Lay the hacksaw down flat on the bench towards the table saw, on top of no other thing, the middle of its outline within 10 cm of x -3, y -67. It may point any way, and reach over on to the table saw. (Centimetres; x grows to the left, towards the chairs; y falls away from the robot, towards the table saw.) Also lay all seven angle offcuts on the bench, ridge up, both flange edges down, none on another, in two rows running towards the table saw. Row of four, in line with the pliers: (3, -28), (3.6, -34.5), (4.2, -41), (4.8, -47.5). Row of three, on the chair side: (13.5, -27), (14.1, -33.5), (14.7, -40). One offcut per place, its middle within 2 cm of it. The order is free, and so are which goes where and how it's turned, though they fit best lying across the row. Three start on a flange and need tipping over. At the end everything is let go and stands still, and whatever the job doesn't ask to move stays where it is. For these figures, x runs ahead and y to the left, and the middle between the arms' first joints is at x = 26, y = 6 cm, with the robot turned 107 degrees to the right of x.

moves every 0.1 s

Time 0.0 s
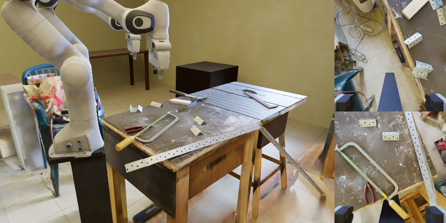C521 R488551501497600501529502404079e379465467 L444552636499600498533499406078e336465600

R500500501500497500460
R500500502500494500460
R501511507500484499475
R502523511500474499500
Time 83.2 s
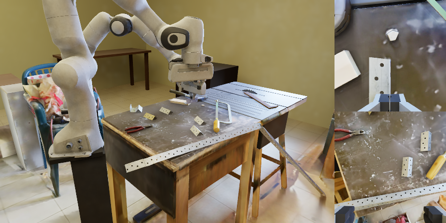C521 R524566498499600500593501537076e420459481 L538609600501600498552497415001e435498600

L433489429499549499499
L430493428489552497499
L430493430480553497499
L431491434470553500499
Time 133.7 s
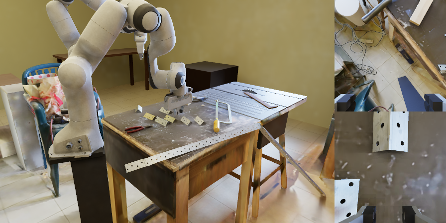C521 R516619567504600500574497567032e470488498 L455556663501600500505500400076e356459612

R509460477500508502520
R521477455500516503513
R531492439501523505500
R530499441501523505500
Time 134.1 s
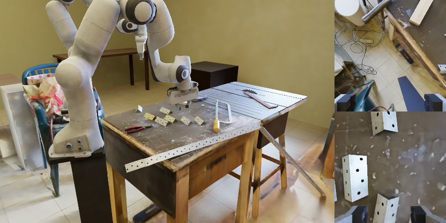C521 R523611556503600499584498555047e466481492 L455556663501600500505500400076e356459612

R527502449502520504500
R515501471502513503500
R505500489502507503500
R499499501502504502500
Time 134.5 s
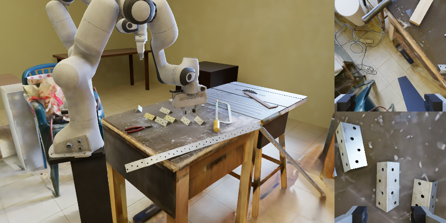C521 R529612545501600499590499544047e467481487 L455556663501600500505500400076e356459612

R497499504502503502500
R497499504502502502500
R497499504
R498499503
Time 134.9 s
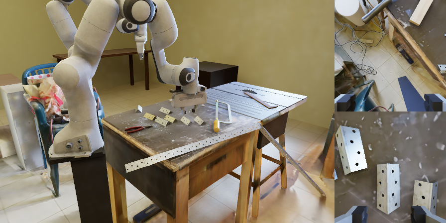C521 R529612545500600500591500541047e467481487 L455556663501600500505500400076e356459612

R499499502
hold
hold
hold
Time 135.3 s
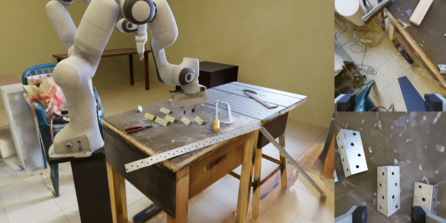C521 R528612546499600500591500541047e467481487 L455556663501600500505500400076e356459612

hold
R499502500
R498506500499499500500
R498517500
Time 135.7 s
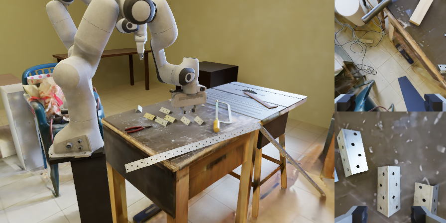C521 R528612546499600500591501542047e467482487 L455556663501600500505500400076e356459612

R499527500
R501536500
R503543501
R504539501
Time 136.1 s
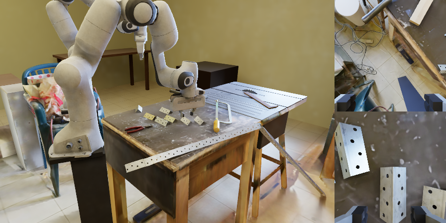C521 R526617545499600500590501543047e468483489 L455556663501600500505500400076e356459612

R506532502
R508522503
R510515504
R510512504
